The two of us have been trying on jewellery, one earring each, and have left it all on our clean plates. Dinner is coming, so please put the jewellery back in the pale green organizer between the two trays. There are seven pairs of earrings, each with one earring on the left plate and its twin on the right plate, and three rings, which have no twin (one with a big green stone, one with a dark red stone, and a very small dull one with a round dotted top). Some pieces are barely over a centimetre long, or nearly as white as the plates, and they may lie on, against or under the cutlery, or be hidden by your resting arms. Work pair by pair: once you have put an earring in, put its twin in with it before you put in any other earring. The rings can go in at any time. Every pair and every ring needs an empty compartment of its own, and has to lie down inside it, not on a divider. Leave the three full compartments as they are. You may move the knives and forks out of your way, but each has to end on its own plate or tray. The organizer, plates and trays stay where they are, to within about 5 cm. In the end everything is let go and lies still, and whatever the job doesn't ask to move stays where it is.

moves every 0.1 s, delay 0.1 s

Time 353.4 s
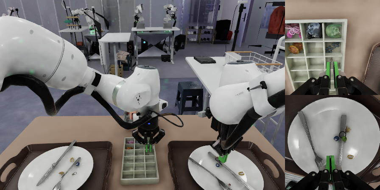C526 R571625373500600499591500541004e596507272 L506632398500600500600500501010e424521320

R467501514500506500496 L462480484500504500500
R462501517500508500496 L453486479500504500500
R453501522500508500496 L446494476500504499518
R447501523500508499496 L445498475501504499518
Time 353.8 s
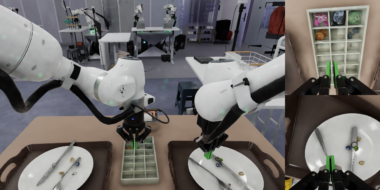C526 R557625378499600500595501532004e595507280 L490624391499600499600501496011e417513308

R444501524499508499496 L443501475501504499516
R446500525499508499496 L444500476500504499506
R446500526500508499496 L445500476500504499500
R445502525500507499496 L445500476501504500500
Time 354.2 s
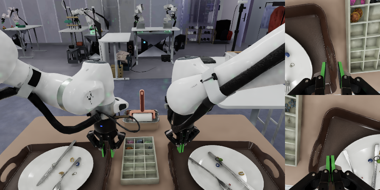C526 R534625387499600499598501521004e591510297 L465624381500600499599500490028e408506290

R451506522500507499496 L446501476501504500500
R459509520500508499496 L447500477500504499500
R469512516500508500496 L455504481500504499500
R474513513500508500496 L461508483500504499500
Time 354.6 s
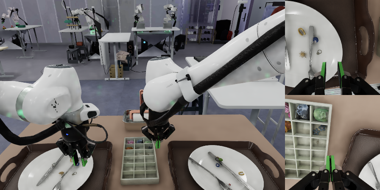C526 R514628395499600499600501509004e586517313 L443625371500600499599500484028e402505274

R487514509500506499496 L472511487501505500500
R494514505501504499496 L475510491501505500500
R499512502 L484507494501503500500
R500510502 L488504496
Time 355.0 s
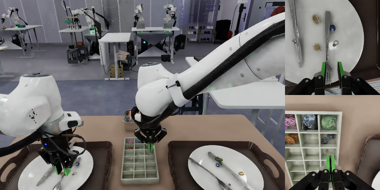C526 R508634397500600499600500502004e583522319 L431629365500600499597500478028e399505267

R500508502 L495501499
R500507503 L498500500
R499503502500500500514
R499500502500500500506
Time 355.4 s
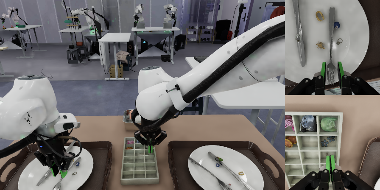C526 R509636397500600499600500502005e583522319 L429630364500600500597500477028e398506266

R500492502500500500505
R501485501
R512477498500496500500
R522475495500492500500
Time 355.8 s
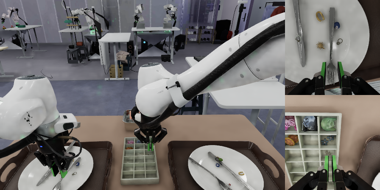C526 R509632398500600500600500503010e584521317 L429629365500600500597500477028e398506266

R540482491499488501500
R549489488499485501500
R557497487499484501511
R556499487500484501511
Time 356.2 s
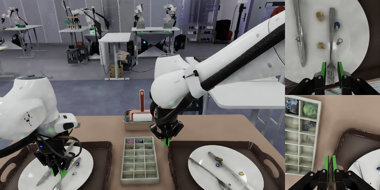C526 R527625394500600498597500523012e590514307 L429629365500600500597500477028e398506266

R557501487499484501508
R558501488499484501500
R556501488500484500500
R553501488500484500500
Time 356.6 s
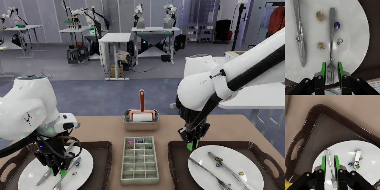C526 R552625389500600497589501546021e594509294 L429629365500600500597500477028e398506266

R546503489500484500500
R541505492499484501500
R531508494500485501500
R525507495500485500500
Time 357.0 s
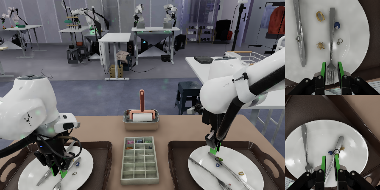C526 R571626384501600496575502566021e596507286 L429629365500600500597500477028e398506266

R517504497500488500500
R513503499500492499500
R506501501500496500500
R502501500
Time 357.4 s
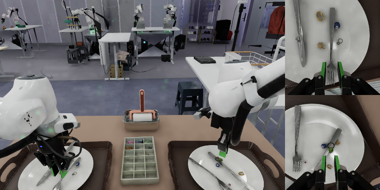C526 R578628383501600496564503577021e597507284 L429629365500600500597500477028e398506266

hold
hold
R500507501
R500514501
R500518501
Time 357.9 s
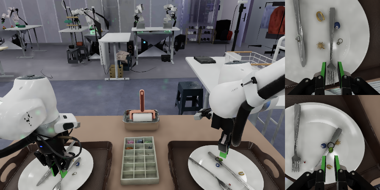C526 R578629383501600495563503577021e597507284 L429629365500600500597500477028e398506266

R501516502
R501510502
R501508502
R501507501
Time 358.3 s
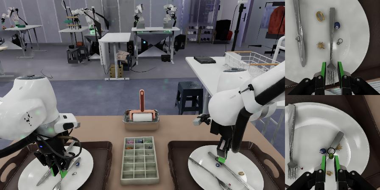C526 R578635383501600495563503577021e597507288 L429629365500600500597500477028e398506266

R501506501
R501504502
R501503502
R501501502500501499479
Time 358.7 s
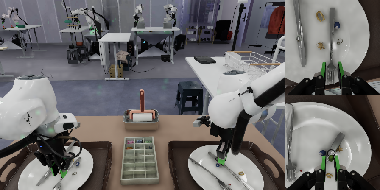C526 R578637383501600495563503577021e597508289 L429629365500600500597500477028e398506266

R501500502500501499479
R501500501500500499482
R500501501500500500487
R500499501500500500487
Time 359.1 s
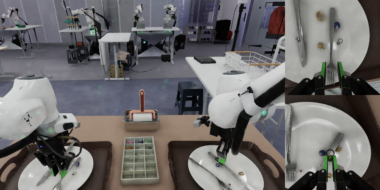C526 R578637383501600495564503577013e597508289 L429629365500600500597500477028e398506266

R500497501500500500487
R500491501
R500487500
R500481499
R500479499
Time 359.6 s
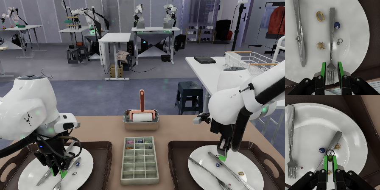C526 R578633383501600496564502577013e597507287 L429629365500600500597500477028e398506266

R500480500
R500483500
R500493500
R499498499
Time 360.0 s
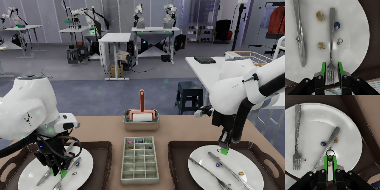C526 R578625383501600496564502577013e597507283 L429629365500600500597500477028e398506266

hold
hold
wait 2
R489500501501504500490 L500507500
R479500501501508500490 L500513500
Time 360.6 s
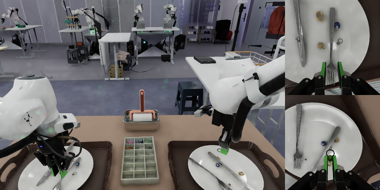C526 R577625383501600496565503576013e597507282 L429630365500600500597500477028e398506267

R464500501501512500490 L500517501
R458500502500515500490 L501516502
R448500503500516500490 L501511501
R441500503500516500490 L501508500
